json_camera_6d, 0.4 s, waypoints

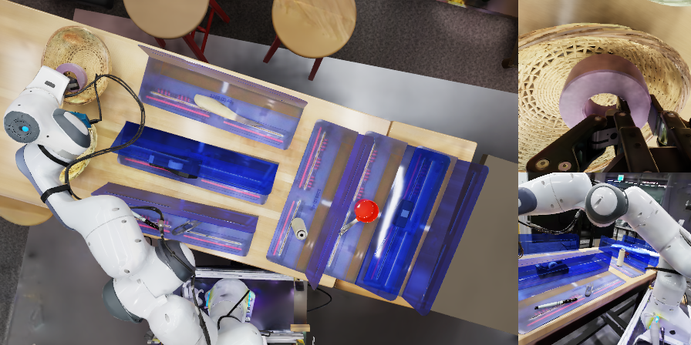R -581 -273 1010, -24 -52 82, -97 22 -14, 23. Camera 1101, 0 16 -99
{"arm": {"position": [-0.581, -0.273, 1.010], "rotation": [0.101, 0.823, 0.559, -0.966, 0.217, -0.144], "gripper": 0.023}}

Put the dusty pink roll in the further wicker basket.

{"arm": {"position": [-0.578, -0.283, 1.012], "rotation": [0.074, 0.814, 0.576, -0.973, 0.185, -0.137], "gripper": 0.000}}
